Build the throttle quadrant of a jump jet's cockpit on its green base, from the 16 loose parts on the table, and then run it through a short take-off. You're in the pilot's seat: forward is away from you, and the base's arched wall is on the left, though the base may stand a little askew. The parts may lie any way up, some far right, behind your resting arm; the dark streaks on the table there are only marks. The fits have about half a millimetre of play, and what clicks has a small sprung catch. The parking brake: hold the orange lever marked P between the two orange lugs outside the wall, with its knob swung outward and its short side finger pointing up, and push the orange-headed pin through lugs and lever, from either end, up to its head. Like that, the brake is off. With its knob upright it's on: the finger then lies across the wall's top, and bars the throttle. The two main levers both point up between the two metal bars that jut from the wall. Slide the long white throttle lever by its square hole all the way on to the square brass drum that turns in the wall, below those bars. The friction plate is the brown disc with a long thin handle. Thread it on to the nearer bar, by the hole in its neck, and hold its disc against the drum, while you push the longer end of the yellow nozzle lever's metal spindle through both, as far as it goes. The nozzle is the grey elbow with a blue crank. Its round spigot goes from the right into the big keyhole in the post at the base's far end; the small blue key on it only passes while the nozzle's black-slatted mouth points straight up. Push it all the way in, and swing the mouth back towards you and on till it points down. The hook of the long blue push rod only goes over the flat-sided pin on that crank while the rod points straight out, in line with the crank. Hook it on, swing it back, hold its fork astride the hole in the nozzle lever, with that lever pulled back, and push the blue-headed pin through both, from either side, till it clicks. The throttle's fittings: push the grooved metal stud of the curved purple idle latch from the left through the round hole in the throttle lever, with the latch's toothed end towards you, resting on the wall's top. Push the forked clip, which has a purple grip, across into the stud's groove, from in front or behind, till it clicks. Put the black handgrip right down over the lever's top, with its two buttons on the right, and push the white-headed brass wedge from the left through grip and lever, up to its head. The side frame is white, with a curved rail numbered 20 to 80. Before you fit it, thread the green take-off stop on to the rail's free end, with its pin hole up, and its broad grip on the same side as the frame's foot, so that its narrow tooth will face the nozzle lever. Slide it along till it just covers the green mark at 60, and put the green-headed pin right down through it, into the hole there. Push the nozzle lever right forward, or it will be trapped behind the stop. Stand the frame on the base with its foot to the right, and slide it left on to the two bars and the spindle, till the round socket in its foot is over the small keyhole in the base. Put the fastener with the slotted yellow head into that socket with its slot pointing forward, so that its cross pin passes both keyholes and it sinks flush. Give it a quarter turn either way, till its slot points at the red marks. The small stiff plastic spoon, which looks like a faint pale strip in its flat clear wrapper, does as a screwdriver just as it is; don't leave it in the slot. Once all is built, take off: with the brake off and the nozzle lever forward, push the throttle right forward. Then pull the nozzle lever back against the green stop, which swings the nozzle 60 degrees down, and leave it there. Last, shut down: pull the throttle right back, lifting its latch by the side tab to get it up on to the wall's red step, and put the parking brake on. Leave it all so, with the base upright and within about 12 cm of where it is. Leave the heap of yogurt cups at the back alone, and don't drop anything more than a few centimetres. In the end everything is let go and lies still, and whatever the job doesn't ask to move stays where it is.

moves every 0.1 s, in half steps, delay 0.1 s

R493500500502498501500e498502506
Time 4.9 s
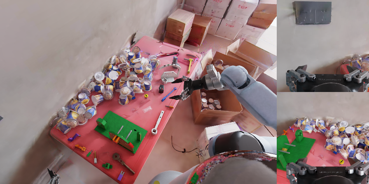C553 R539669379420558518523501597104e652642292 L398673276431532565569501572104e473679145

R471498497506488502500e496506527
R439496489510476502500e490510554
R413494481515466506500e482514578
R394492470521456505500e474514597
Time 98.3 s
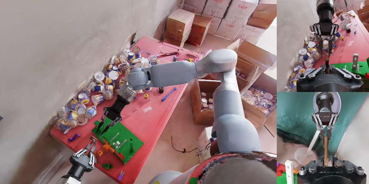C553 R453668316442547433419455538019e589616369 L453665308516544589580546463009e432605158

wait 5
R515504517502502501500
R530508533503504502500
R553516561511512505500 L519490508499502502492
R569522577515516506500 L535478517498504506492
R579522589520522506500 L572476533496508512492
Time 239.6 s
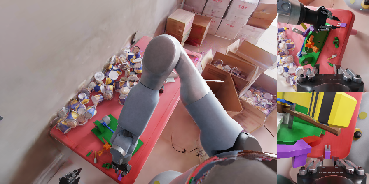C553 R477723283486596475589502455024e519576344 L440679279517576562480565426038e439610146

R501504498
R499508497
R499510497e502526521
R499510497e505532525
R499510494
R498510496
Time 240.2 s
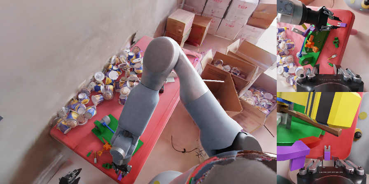C553 R477724283486596475589501455024e519579347 L440679279517576562480565426038e439610146

R498508499
R499508497e501524516
R501508496501498498500e503526517
R501510496
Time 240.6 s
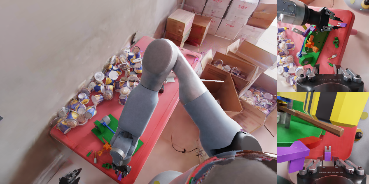C553 R477726282486596476589501455024e519582348 L440679279517576562480565426038e439610146

R499506497
R501508498
R499510497
R501510496
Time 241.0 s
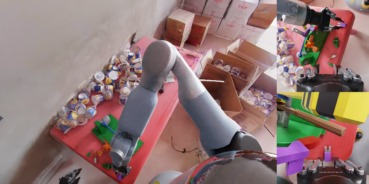C553 R477727282487596476589501455024e519585349 L440679279517576562480565426038e439610146

R499506497499500497476e498512506
R501502498499500497476e501510506
R498500499500500500485
R501502498500500500486
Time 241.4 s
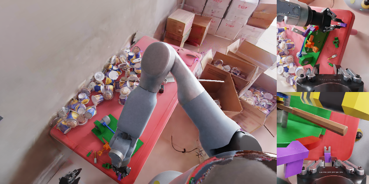C553 R476728282487596476589500455016e518586349 L440679279517576562480565426038e439610146

R501502498500500500485
R503496499
R503492499
R501490498
R501490498
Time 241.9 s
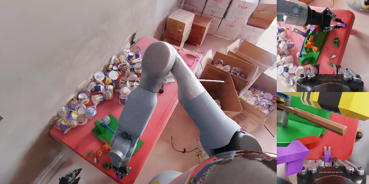C553 R476727282487596476589501455016e519585350 L440679279517576562480565426038e439610146

R503490499
R503490499
R501488498
R501490498
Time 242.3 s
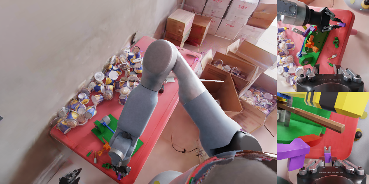C553 R477725282487596476589501455016e520584350 L440679279517576562480565426038e439610146

R501494498
hold
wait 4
R500474500
R500450500
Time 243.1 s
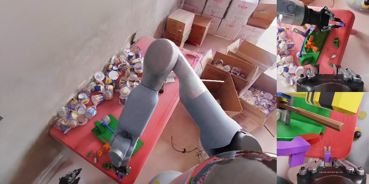C553 R477723282488596476589500455016e522581349 L440679279517576562480565426038e439610146

R489434502499502502490
R485432504497502501490
R467426516487508501490e548452497
R452420527480516501490e559460507
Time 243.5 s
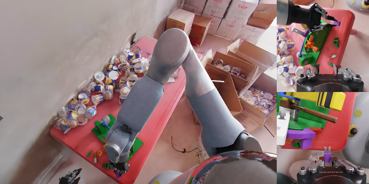C553 R475709281488595471588496453016e530575351 L440679279517576562480565426038e439610146

R441418549472524502490
R444418553464528502490
R452428566458534500490
R456432567454536500490
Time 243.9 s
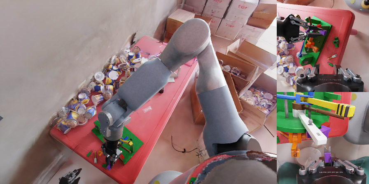C553 R465691290481585450578482440016e545575357 L440679279517576562480565426038e439610146

R466446574448540498490
R475454575445542498490
R487470579443544497490
R492476575442544496490
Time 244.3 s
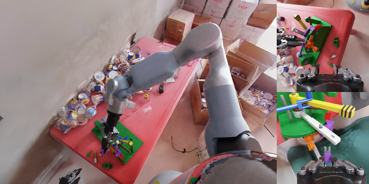C553 R459679303464560428559455433016e561586365 L440679279517576562480565426038e439610146

R501490572442544496490
R505498569441544498490
R517512563440544495490
R525522559440542495490e548562509
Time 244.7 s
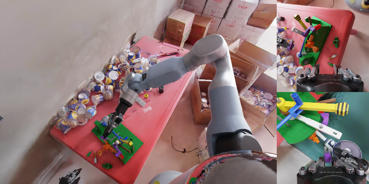C553 R459675317441526424538425445016e574600370 L440679279517576562480565426038e439610146

R533534547442542496490e541562504
R540546540443542495490
R546554517450534495490
R547558499459526496490
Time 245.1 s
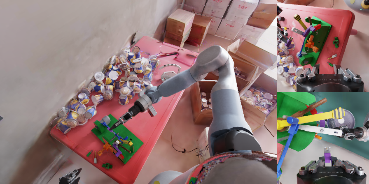C553 R466681327420499440524407471016e582612371 L440679279517576562480565426038e439610146

R523540484476514496490
R500524478491506496490
R477504477
R471502472
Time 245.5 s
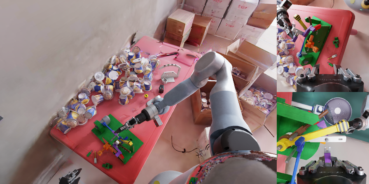C553 R467686324416494446520404480016e581617371 L440679279517576562480565426038e439610146

R480500484
R496502492
R501506498
R500506500
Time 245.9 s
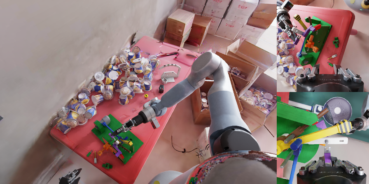C553 R464685322416493446520404480016e579618371 L440679279517576562480565426038e439610146

R500504500
R500504500
R500504500
R500504500
R500504500
R501504498
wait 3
R506504495
R511506491
R510504492
R505502496
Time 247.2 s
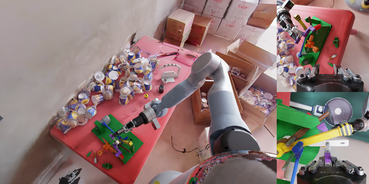C553 R466686321416494446520404480016e579618371 L440679279517576562480565426038e439610146

hold
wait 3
R504500498
R505502496
R505502496
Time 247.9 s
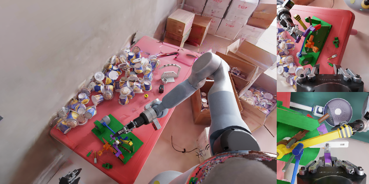C553 R466686320416494446520404480016e580618371 L440679279517576562480565426038e439610146

R506502495
R506502495
R506504495
R506504495
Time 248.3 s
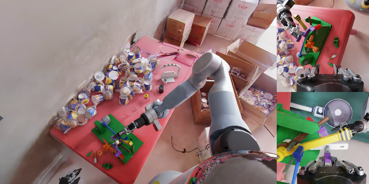C553 R467687319416494446520404480016e580618371 L440679279517576562480565426038e439610146

R507502493
R507502493
R508504491
R510504490
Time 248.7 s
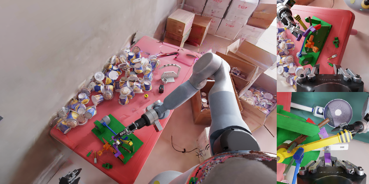C553 R468687319416493446521404479016e581619371 L440679279517576562480565426038e439610146

R510504490
R506502495
R503502495
R503502495
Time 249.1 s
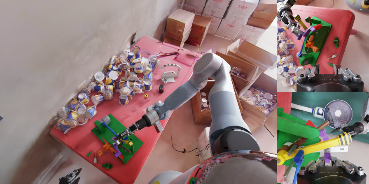C553 R469687318416493446521404480016e581619371 L440679279517576562480565426038e439610146

R503502495
R503502495
R503502495
R503502495
R502502497
R501500498
R500500500
R500500500500500500514
R500500500500500500511
R500500500500500500509
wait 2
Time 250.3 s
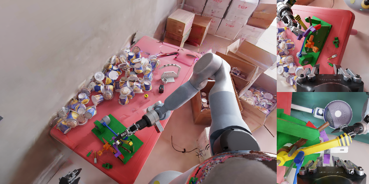C553 R469688318416494446520404480026e582619371 L440679279517576562480565426038e439610146

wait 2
R514500512
R530502523
R536504529
R532502527
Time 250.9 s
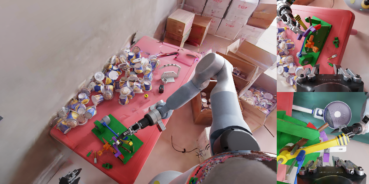C553 R474688321416493446520404480026e584618370 L440679279517576562480565426038e439610146

R517500517
R504500508
hold
hold
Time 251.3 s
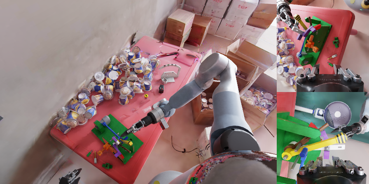C553 R476688323416494446520404480026e588618370 L440679279517576562480565426038e439610146

R500504522501506491529
R501512540503512482529
R512514567505520472521
R520514580505526462506
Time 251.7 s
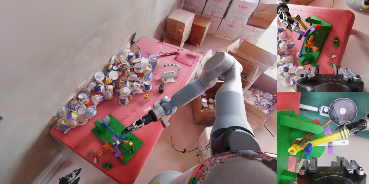C553 R477692331412507453505403476054e598617366 L440679279517576562480565426038e439610146

R525506580506526463500
R526498571507524466500
R526496571506524467500
R525490569504524469500
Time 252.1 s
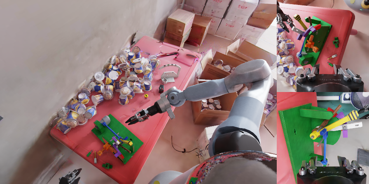C553 R484697347411536471471408475055e622619353 L440679279517576562480565426038e439610146

R528492568506522467500
R533494569506522467500
R538498575507524466500
R542504576507526461500
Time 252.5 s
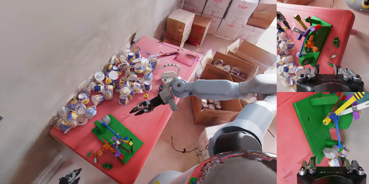C553 R491698363421560488443420479055e632625344 L440679279517576562480565426038e439610146

R551506584508528457500
R557506590507530454500
R566510602509532452500
R573514609509532448500
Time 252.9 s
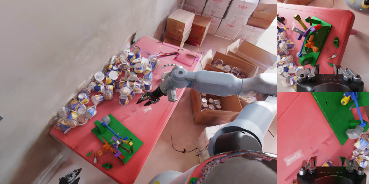C553 R504702382445584507416446491055e630624346 L440679279517576562480565426038e439610146

R579518611509534448500
R580520609508532450500
R586526604505530455500
R586528604505530457500
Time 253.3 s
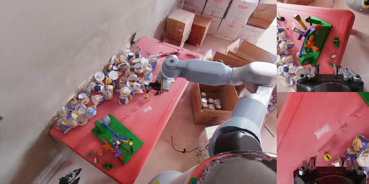C553 R521707404482596521403480510055e620618355 L440679279517576562480565426038e439610146

R582532589505524465500
R572532575505518472500
R559532555504514481500
R541528538502510487500
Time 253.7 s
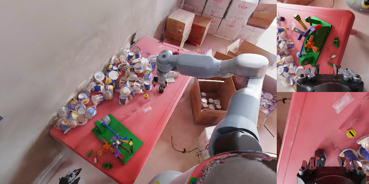C553 R536713420506597525403500523055e611614361 L440679279517576562480565426038e439610146

R522532518500506493500
R507538507
R504524501
R503508499
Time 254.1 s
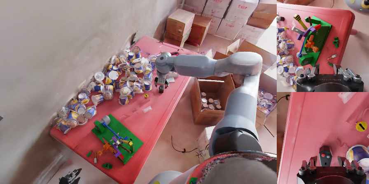C553 R539719422509596525403503525055e608614362 L440679279517576562480565426038e439610146

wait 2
R502504501
R502508501
R502510501
R502510501
